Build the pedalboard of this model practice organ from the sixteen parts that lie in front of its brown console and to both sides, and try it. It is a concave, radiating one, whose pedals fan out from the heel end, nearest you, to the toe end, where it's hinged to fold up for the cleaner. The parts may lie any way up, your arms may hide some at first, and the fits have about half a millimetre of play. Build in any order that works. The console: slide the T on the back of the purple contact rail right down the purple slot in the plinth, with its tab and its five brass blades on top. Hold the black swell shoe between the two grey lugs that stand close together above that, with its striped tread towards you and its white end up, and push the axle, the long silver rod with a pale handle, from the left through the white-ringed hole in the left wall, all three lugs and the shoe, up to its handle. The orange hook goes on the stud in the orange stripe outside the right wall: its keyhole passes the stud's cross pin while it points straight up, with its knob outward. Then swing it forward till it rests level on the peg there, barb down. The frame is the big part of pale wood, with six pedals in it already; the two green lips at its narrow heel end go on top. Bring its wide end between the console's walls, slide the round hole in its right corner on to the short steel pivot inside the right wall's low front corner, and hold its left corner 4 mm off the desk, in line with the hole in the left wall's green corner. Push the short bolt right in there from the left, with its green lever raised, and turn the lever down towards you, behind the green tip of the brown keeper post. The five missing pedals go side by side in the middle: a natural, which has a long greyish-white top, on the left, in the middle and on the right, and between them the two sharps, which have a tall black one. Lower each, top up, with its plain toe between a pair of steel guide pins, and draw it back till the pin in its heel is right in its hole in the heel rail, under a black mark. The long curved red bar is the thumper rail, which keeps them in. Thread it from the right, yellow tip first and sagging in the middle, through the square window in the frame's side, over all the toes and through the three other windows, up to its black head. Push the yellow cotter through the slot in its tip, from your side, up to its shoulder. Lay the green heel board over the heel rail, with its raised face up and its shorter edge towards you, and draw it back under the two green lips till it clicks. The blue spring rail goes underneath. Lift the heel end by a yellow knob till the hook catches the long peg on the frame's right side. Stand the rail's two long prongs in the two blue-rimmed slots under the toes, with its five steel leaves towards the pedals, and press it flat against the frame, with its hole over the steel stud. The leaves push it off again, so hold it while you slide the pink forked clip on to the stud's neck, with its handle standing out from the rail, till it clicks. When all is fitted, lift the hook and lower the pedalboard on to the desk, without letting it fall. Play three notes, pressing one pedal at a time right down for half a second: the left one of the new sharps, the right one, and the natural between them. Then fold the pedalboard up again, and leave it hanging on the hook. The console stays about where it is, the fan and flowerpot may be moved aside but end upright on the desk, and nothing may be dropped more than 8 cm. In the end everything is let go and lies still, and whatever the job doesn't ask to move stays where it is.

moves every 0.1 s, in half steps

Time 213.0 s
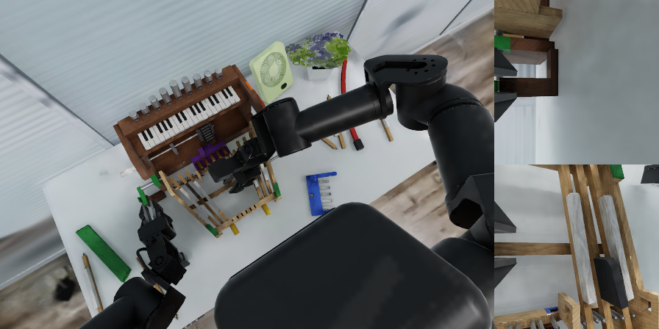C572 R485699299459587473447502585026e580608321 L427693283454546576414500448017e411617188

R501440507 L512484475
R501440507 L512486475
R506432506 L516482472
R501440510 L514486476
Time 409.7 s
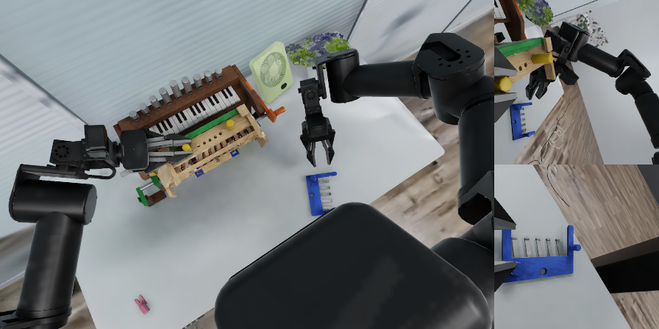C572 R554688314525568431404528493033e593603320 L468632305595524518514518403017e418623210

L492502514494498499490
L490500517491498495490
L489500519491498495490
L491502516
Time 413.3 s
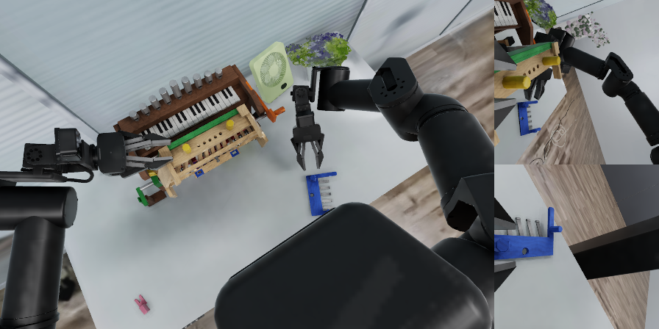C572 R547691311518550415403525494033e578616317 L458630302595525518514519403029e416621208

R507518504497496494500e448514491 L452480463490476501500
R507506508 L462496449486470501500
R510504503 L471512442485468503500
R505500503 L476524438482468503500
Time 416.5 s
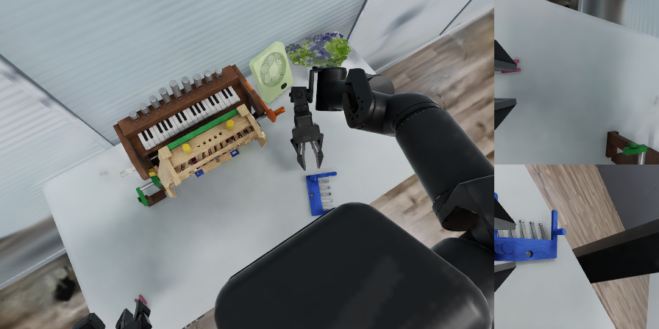C572 R548694312521548415404527492033e568617316 L430681218471583547581495558029e413568153

L499530481494486499500
L494536478493484501500
L499538477493486501500
L501522487496492500500
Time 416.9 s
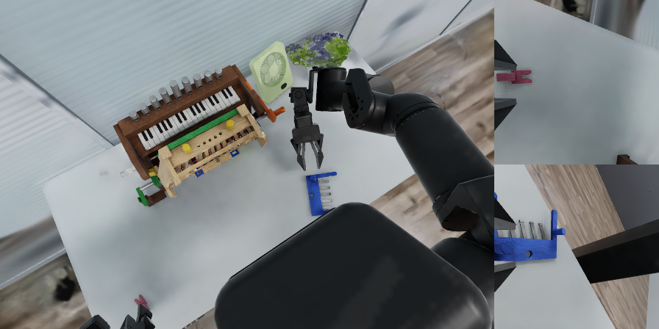C572 R548694312521548415404527492033e568617316 L429688214466585540575499566029e413576152

L499520493498494499500
L497522494498494499500
L499522493498494499500
L499518495
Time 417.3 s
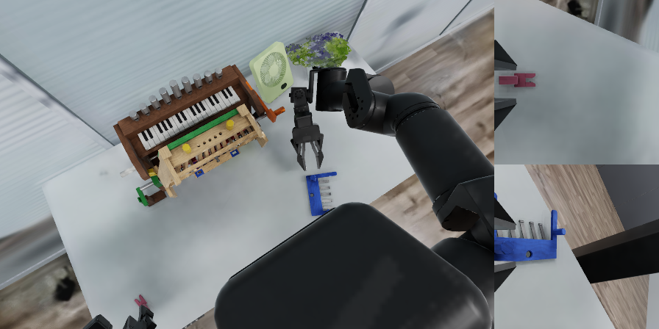C572 R548694312521548415404527492033e568617316 L429691213465586538572499569029e412580152

L499516495498496499500
L498514496
L499514497498498499500
L498514496497496501500
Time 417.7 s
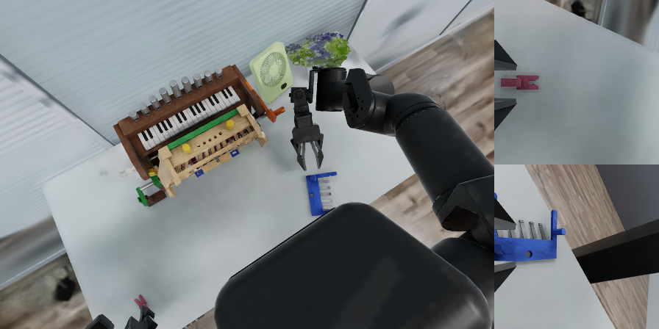C572 R548694312521548415404527492033e568617316 L428694212464586536571500571029e413582152

L498510499
L500504500
hold
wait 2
R504516489
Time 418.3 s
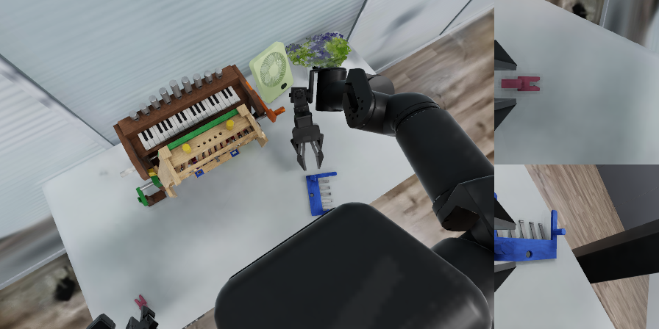C572 R548694312521548415404527492033e568617316 L428695212464587535570501571029e413583152

R507528479
R506524481499502497500
R506518485
R507518488
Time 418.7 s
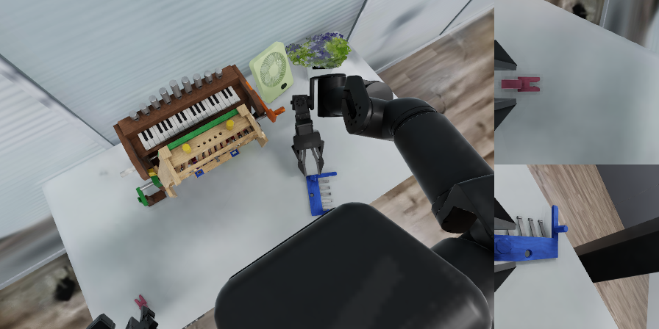C572 R549698308520548415404528494033e569620314 L428695212464587535570501571029e413583152

R507518488
R503512490
R500510491
R502512492
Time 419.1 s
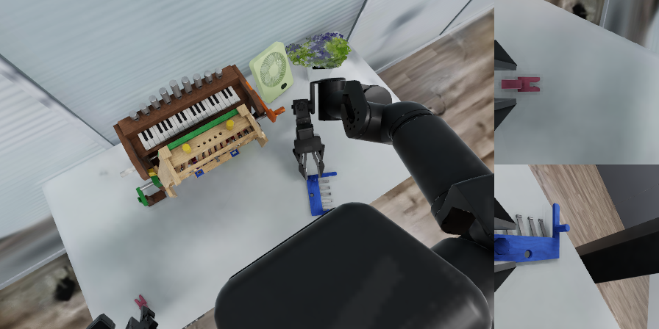C572 R550701306520548415404528493033e569622313 L428695212464587535570501571029e413583152

R503514490
R503512490
R501510494
R501506498
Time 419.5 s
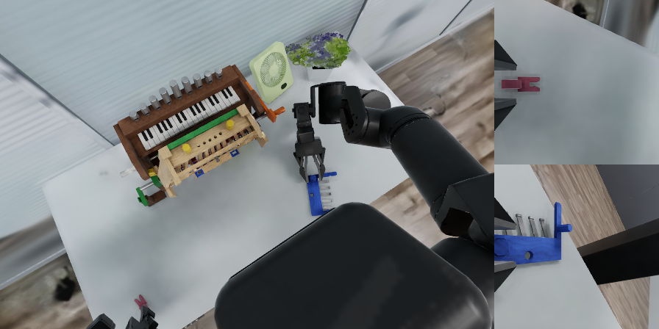C572 R551703305520548415404528493033e569624312 L428695212464587535570501571029e413583152

R499502497
hold
hold
hold
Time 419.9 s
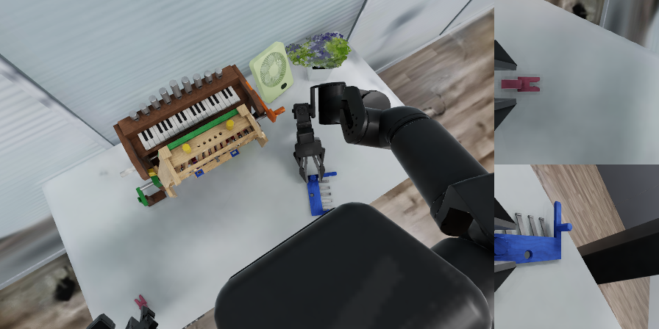C572 R551703305520548415404528493033e569624312 L428695212464587535570501571029e413583152

hold
R499500502500500500466
R499500502500500500466
R498500499499500502479
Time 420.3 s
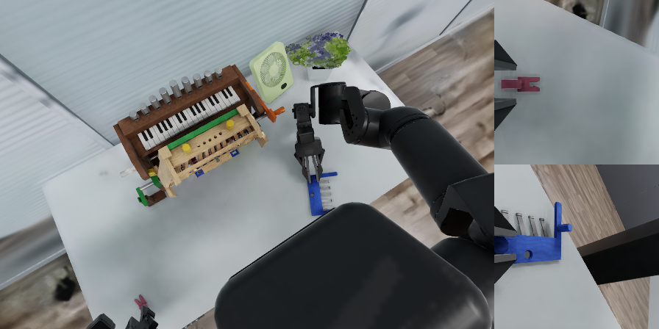C572 R551703305520548415404528493018e569624311 L428695212464587535570501571029e413583152

R498500499499500502483
R498500499500500500483
R497500501500500500483
hold
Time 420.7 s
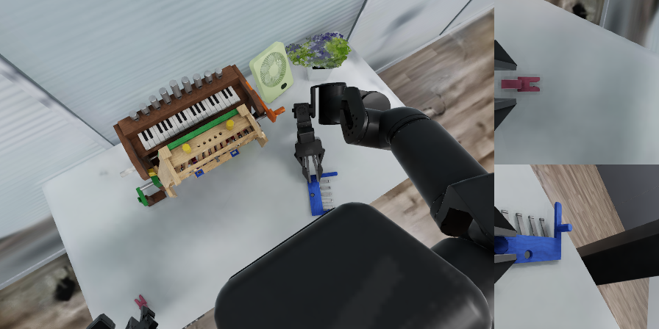C572 R551703305520548414404528493018e569624312 L428695212464587535570501571029e413583152

hold
hold
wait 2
R500476500
R500450500
